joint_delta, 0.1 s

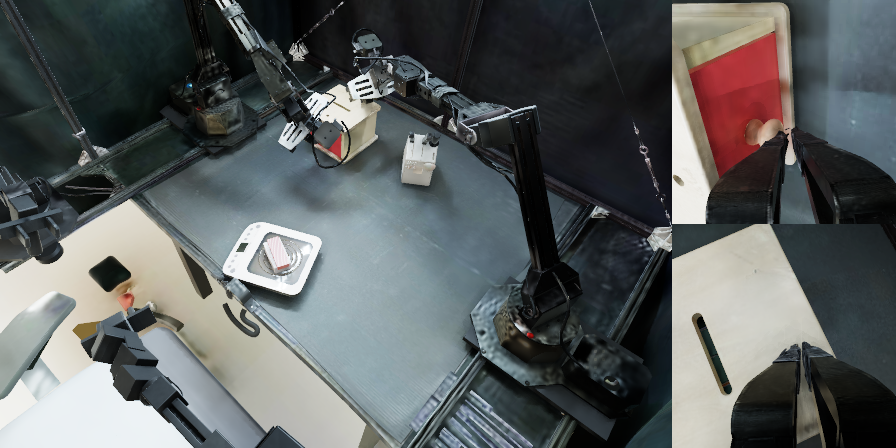R joints -22 41 -32 -1 40 1, 251 162 121, 25 61 -75, 93 -37 1, 0. L joints -2 1 39 34 58 -23, 97 187 64, 47 2 -88, -88 0 -47, 0. Camera -522 -440 794, 47 42 -77, 68 -74 1

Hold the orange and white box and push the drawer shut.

R501507492502514498500 L508499499501499506500
